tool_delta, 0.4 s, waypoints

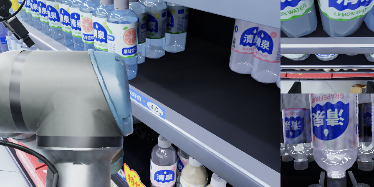R 147 418 768, 85 7 53, -53 0 85, 29. L -348 297 885, 36 89 29, 62 0 -79, 88. Camera 595, 0 47 88, 100 0 0

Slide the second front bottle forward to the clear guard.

R503452356492500499471
